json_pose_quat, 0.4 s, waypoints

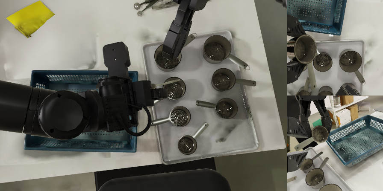R 390 -79 233, -66 38 -65, 43 -51 -74, 32. L 297 -9 169, 14 -22 -96, -1 -97 22, 52. Camera 163 -6 862, 20 1 -98, -12 -99 -4
{"right": {"position": [0.390, -0.079, 0.233], "rotation": [0.337, -0.832, -0.363, 0.251], "gripper": 0.032}, "left": {"position": [0.297, -0.009, 0.169], "rotation": [0.113, 0.991, 0.004, 0.072], "gripper": 0.052}}

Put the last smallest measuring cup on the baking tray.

{"right": {"position": [0.373, -0.069, 0.218], "rotation": [0.342, -0.829, -0.363, 0.253]}, "left": {"position": [0.300, -0.019, 0.172], "rotation": [0.108, 0.990, -0.034, 0.086], "gripper": 0.011}}
